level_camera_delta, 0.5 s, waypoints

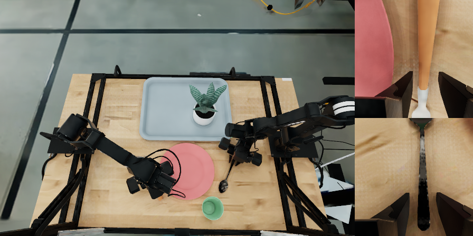R 260 913 183, -25 82 -52, -89 2 46, 26. L -105 900 108, 0 100 0, -91 0 -42, 25. Camera 925, 0 91 40, 100 0 0

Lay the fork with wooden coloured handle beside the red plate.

R500500500500500500502 L499516500499500501499
